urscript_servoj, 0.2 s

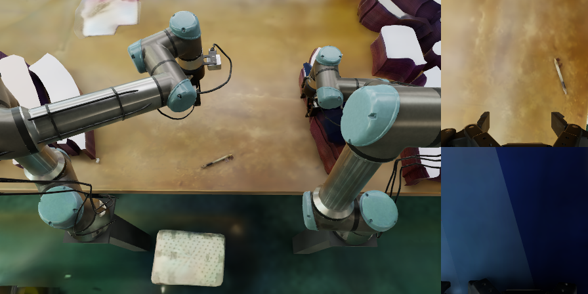R joints 88 -77 124 -137 -90 -99, 468 -352 42, 0 0 -100, -99 -11 0, 87. L joints 31 -83 97 -104 -90 -156, 393 81 242, 0 0 -100, -99 -12 0, 88. Camera -194 -20 1095, 41 2 -91, 1 -100 -1
servoj([1.5391, -1.3466, 2.1645, -2.3914, -1.5680, -1.7195]) # right
rq_move(1) # right
servoj([0.5468, -1.4442, 1.6910, -1.8223, -1.5683, -2.7142]) # left
rq_move(0) # left

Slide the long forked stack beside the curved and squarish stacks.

servoj([1.4875, -1.3713, 2.1937, -2.3957, -1.5678, -1.7646]) # right
